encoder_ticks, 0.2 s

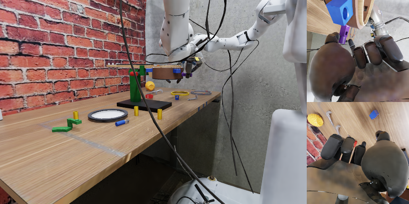R joints -15 -65 -65 -134 -55 -31 58, 507 -186 130, 8 -46 -89, -99 -16 0, 40, tips -68 -139 230, -63 -187 229, -30 -140 134, -6 -137 139, 10 -146 127. L joints -51 72 155 -130 89 17 43, 333 14 194, 60 -50 -62, -14 -83 54, 30, tips -60 150 218, -58 190 219, -28 153 120, -7 157 116, 12 161 110. Camera 28 820 242, 52 -83 -22, -85 -53 0
1881,1305,1306,521,1421,1692,2707,40,-68,-139,230,-63,-187,229,-30,-140,134,-6,-137,139,10,-146,127,1471,2870,3813,574,3064,2240,2541,30,-60,150,218,-58,190,219,-28,153,120,-7,157,116,12,161,110

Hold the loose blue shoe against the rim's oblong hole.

1860,1304,1282,541,1386,1680,2693,42,-68,-139,230,-63,-187,229,-30,-140,134,-6,-137,139,10,-146,127,1471,2870,3813,574,3064,2240,2541,33,-60,150,218,-58,190,218,-28,153,120,-7,157,116,12,161,110
